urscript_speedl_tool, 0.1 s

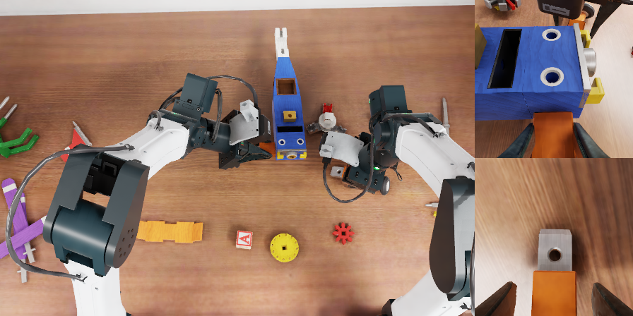R 231 872 300, -17 98 6, 34 0 94, 52. L 49 824 335, 86 52 -1, 2 -6 -100, 26. Camera 904, -1 93 36, 100 1 0

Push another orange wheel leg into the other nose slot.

speedl(in_tool([0.000, 0.000, 0.000, 0.00, 0.00, -0.03]), a=5) # right
rq_move(229) # right
speedl(in_tool([0.000, 0.000, 0.000, 0.00, 0.00, 0.00]), a=5) # left
rq_move(255) # left
